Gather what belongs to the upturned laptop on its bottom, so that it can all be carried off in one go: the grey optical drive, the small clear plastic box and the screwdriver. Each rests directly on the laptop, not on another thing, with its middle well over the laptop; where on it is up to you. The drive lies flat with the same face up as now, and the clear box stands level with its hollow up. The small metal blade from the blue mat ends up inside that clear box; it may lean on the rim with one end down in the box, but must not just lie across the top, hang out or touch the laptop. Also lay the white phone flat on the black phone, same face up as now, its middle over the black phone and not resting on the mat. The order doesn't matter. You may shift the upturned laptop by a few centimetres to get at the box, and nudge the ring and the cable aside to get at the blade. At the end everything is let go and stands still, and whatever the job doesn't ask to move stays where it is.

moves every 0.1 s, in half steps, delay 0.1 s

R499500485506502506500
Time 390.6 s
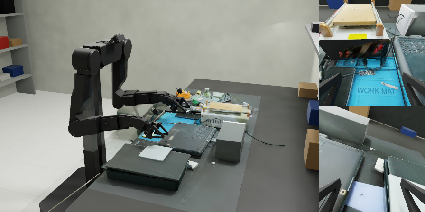C520 R509681629589533469478472407099e390680649 L545687737587539469467498406099e435682786

R497496467513504512500
R496486442517508517493
R500474422518510521493
R501468419520512520492
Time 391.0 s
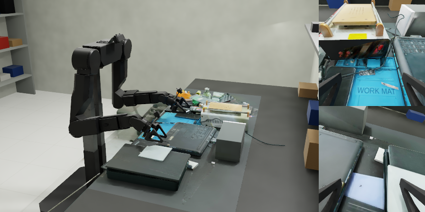C520 R507684623581552473479483404092e392678645 L545687737587539469467498406099e435682786

R499474420520514520500
R499480424521514522492
R499488430518512521494
R502488446511510513500
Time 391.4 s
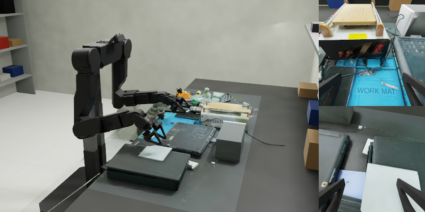C520 R506681610569569476473493404082e399676637 L545687737587539469467498406099e435682786

R501492455508510512500
R500496464511508513500
R502490459508508510500
R501486461506508506500
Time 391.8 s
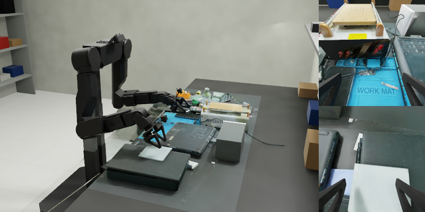C520 R505681604561576477469496405082e404674633 L545687737587539469467498406099e435682786

R501492472506506506500
R502492480e506486475
R503492480503504501493e503484471
R502492480502502506493
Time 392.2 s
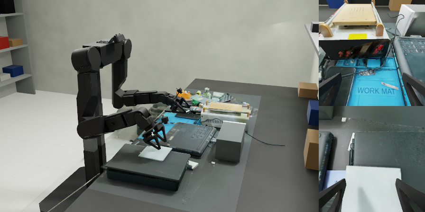C520 R504680600557579478466498406079e406672629 L545687737587539469467498406099e435682786

R505494483505502507500
R507492483504502505500
R505492485
R503494490e502490482
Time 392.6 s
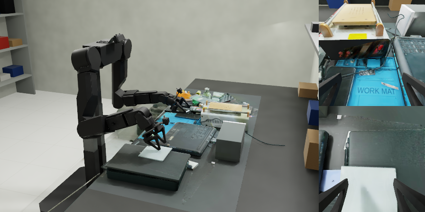C520 R504680598553582479465499406075e407670626 L545687737587539469467498406099e435682786

R504494494e500492487
R502494495
R503494497
R503494497
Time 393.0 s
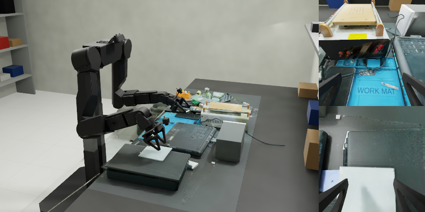C520 R504680597553582479464500407075e407670625 L545687737587539469467498406099e435682786

R505494496
R505494496
R503496497
R503496497
R503496497
R503496497
R503496497
R503496497
R503496497
R502496499
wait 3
R523510494502500499500
R548520487504500499500
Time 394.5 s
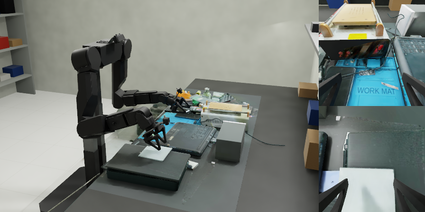C520 R505680597554581479464500407075e409669624 L545687737587539469467498406099e435682786

R563538486506500500500
R561550491506500500500
R541552502508500504500
R516552509506500504500e511498502
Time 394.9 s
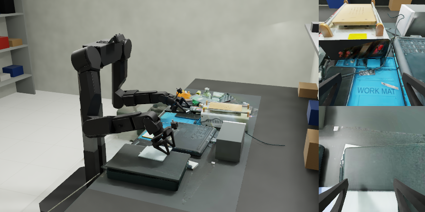C520 R516686593555581481464503407075e415667623 L545687737587539469467498406099e435682786

R505550507e496502501
R481542517
R457530517
R437522525501496504500
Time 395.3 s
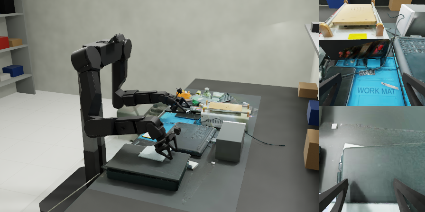C520 R516691595556581482465503407075e414668624 L545687737587539469467498406099e435682786

R426512524501494502500
R418514521499494504500
R417514523499494504500
R417516523501494504500
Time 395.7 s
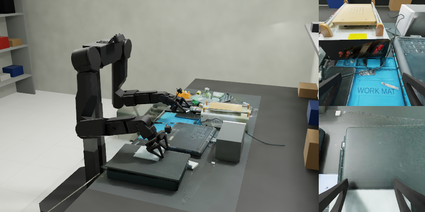C520 R505690598557580484469504405075e402669625 L545687737587539469467498406099e435682786

R415518524501494504500
R414520520500494506500
R414522522500494506500
R413522518500496506500
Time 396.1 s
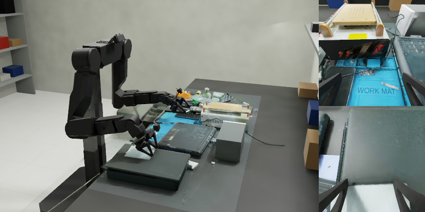C520 R492689601559579486473504404075e389669626 L545687737587539469467498406099e435682786

R411524519503496508500e412482508
R417522517503498508500e420480507
R422522515499498509500
R457498511501498508500
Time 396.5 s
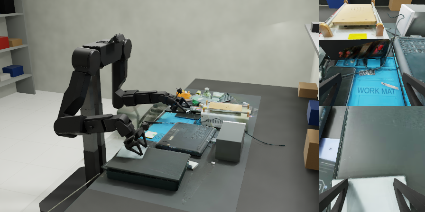C520 R480689603559579487475503403075e377666626 L545687737587539469467498406099e435682786

R485472505503500508500
R492452503493492498500
R491436505483482489500
R465452510474478488493e436456480
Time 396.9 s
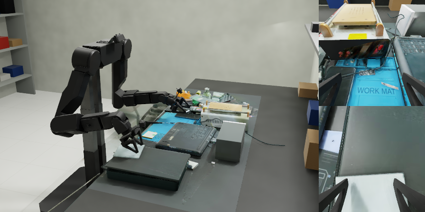C520 R478682604559580488481500402075e371663625 L545687737587539469467498406099e435682786

R441484514473476490493e409450494
R424512525471472497491
R429504517470476494495
R434496517470476494492
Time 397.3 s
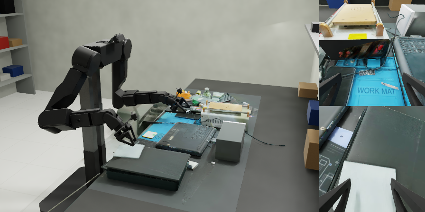C520 R468680607569571485498482402063e358654624 L545687737587539469467498406099e435682786

R434496517468478494495
R435496519468478494493
R433498522468478494495
R434498523468480494492
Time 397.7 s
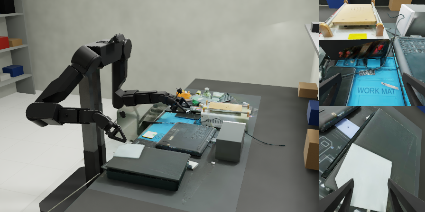C520 R457679609577562482512458410053e344645629 L545687737587539469467498406099e435682786

R434498523470482494495
R435500525470482494493
R437502525469484496500
R446506521468486494495
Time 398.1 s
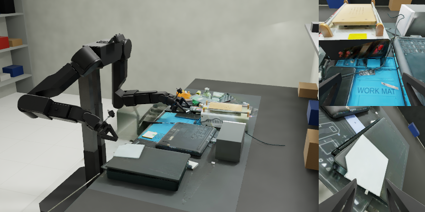C520 R446678612583552479521436426044e333638637 L545687737587539469467498406099e435682786

R454508520468486494500
R464518517469488496500
R471528514469488496500
R475538513471488496500
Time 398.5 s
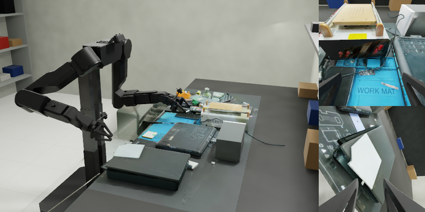C520 R442677614589538477522417449041e328636645 L545687737587539469467498406099e435682786

R473546507470492500500
R473546507470494500495
R477540508474494499495
R480536505484498502500
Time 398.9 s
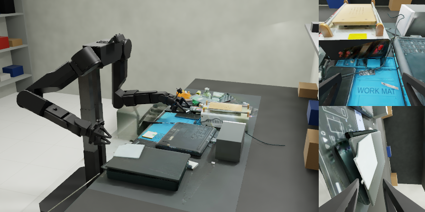C520 R440682615593529476522406472036e328638650 L545687737587539469467498406099e435682786

R484530503485498501500
R491522505480496498500
R493526505480498498500
R492522503489500500500
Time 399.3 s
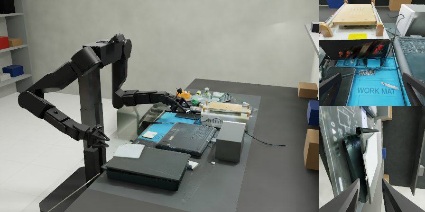C520 R438686615594524475521403487036e328640653 L545687737587539469467498406099e435682786

R492520503489500500500
R493516505485498499500
R496516506493500498500
R495514504
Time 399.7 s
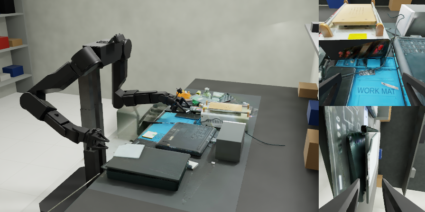C520 R437688615594520474520402495036e329642654 L545687737587539469467498406099e435682786

R497506503
R499504504
R499504504
R499504504
R499504504
R499504504
R499504504
R499504504
R499504504
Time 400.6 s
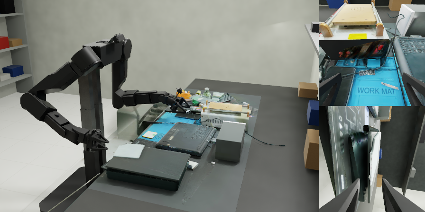C520 R437688615594520474519402494036e329643655 L545687737587539469467498406099e435682786

R499502503
hold
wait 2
R522504501500500500491
R545506501499500498491
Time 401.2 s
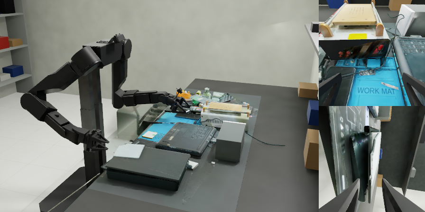C520 R438689615594521473520402494032e331645655 L545687737587539469467498406099e435682786

R565504503497500492488
R564504501497500492494
R546508498
R530508496
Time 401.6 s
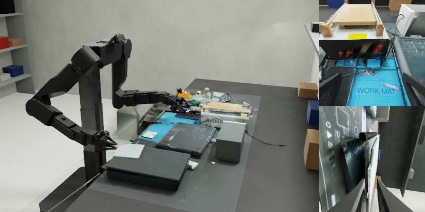C520 R450690615595517473516401495020e337652653 L545687737587539469467498406099e435682786

R523504492
R523504492
R515500495498498501480
R506500498498498501480
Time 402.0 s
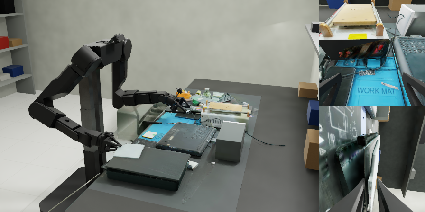C520 R453692615595518473517402494014e340654652 L545687737587539469467498406099e435682786

R503494497497498499487
R503494497497498499487
R503494497498498501487
R491494499
